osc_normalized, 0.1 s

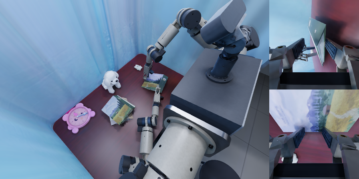R 412 -225 19, 1 0 -100, -22 98 0, 46. L 265 -168 48, 45 -86 -25, -11 22 -97, 52. Camera 76 353 821, 35 -43 -83, -77 -64 0

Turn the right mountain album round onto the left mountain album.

[0.000, 0.000, 0.000, 0.000, 0.000, 0.000, -0.17, 0.000, 0.000, 0.000, 0.000, 0.000, 0.000, -0.35]
